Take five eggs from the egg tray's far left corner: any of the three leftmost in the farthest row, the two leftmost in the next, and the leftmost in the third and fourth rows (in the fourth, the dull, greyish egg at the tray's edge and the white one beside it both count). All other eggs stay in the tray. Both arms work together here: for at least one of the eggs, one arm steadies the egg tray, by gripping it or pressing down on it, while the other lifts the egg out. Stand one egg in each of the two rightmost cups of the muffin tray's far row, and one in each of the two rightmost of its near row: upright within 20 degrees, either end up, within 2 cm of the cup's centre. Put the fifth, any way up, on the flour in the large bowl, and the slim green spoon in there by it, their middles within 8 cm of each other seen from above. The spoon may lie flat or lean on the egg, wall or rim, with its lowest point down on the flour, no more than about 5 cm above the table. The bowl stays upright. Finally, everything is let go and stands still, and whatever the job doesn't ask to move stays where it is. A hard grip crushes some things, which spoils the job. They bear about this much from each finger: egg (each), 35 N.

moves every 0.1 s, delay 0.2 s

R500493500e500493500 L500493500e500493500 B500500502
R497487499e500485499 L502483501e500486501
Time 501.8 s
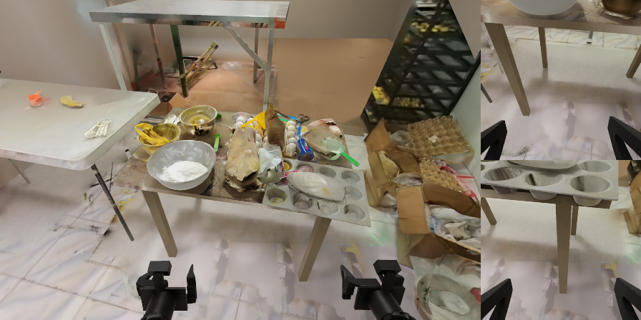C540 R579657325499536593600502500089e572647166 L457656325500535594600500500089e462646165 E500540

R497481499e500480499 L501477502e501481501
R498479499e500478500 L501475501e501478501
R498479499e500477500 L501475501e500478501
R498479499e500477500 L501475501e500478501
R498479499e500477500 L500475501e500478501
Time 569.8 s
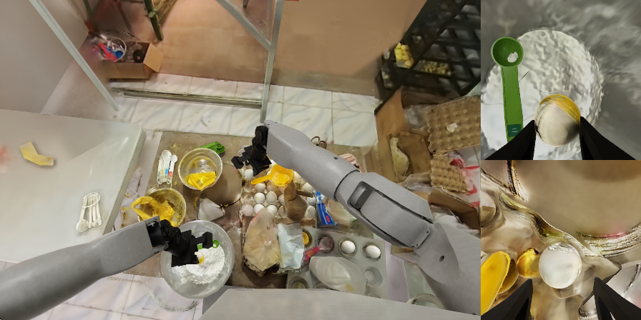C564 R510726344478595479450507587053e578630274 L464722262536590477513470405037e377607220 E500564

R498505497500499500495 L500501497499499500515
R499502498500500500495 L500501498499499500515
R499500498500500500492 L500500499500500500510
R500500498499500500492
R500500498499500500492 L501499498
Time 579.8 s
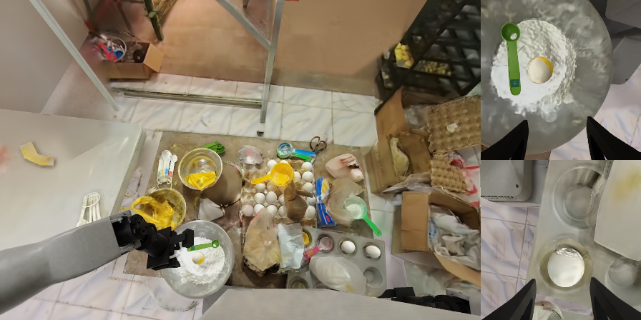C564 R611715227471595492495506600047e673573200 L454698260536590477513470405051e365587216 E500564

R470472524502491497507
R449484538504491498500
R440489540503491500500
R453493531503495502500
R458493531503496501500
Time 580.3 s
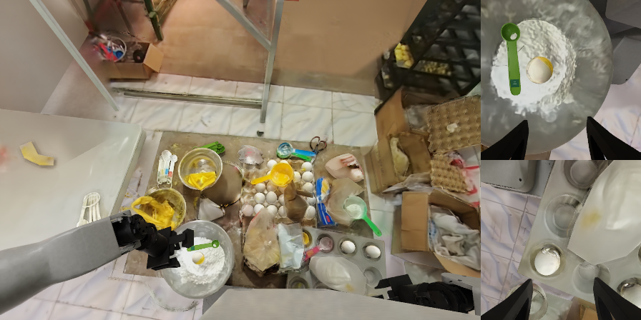C564 R597703237480597490478506597053e674571204 L454698260536590477513470405051e365587216 E500564

R474494522502496498500
R463493531503496500500
R467493522502495500500
R461492530503495500500
R468492523502496500500
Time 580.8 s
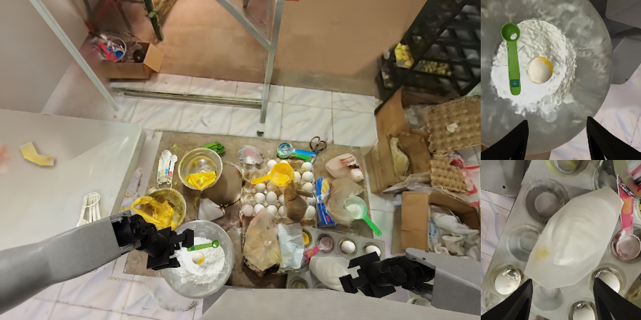C564 R582701251482598492471502596053e668589203 L454698260536590477513470405051e365587216 E500564

R461491531503495500500e478539508
R470492523502495499500e481532507
R460491529503495500500
R467491524502496500500
R462489531503495500500
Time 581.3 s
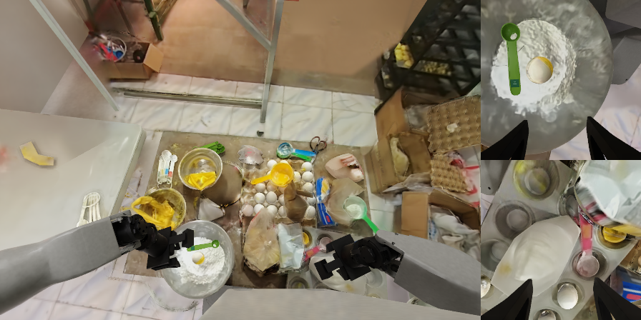C564 R568698261487599492462502592053e659605208 L454698260536590477513470405051e365587216 E500564

R471491523502495499500
R463489531503495500500
R470490524502496500500
R463488531503495500500
R471490522502495499500
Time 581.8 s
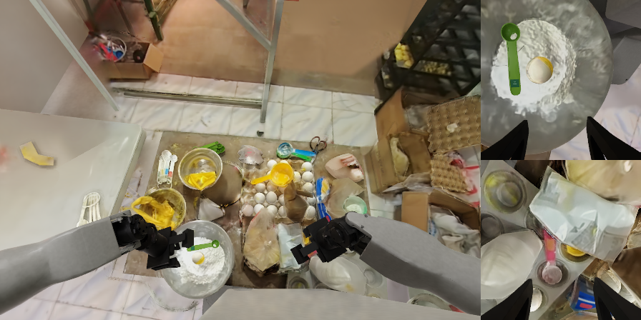C564 R554694271489599493454501589053e649617217 L454698260536590477513470405051e365587216 E500564

R459486533503494499500
R448482540503491498500
R440483555504489498500
R436483565505488499500e441517567
R446493572505488497500e443508568
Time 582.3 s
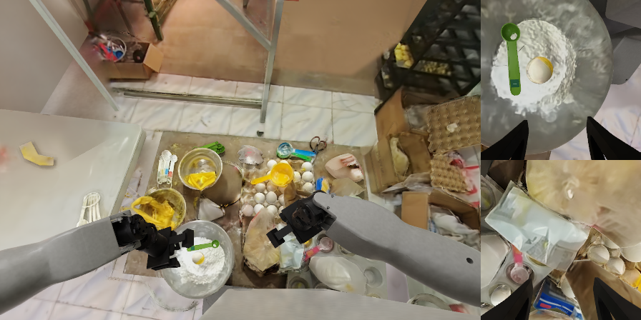C564 R535690286495600495444501583053e632628235 L454698260536590477513470405051e365587216 E500564

R455502580505487496500e444501567
R467520571504489497500e452500552
R476534559503492498500e459501536
R490544529501497499500
R503551503
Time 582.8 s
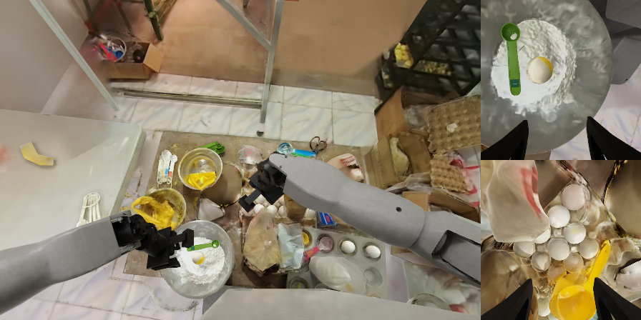C564 R519694314499600501431498573053e613632255 L454698260536590477513470405051e365587216 E500564

R506549492
R505543491
R499528496
R495519497
R496508498
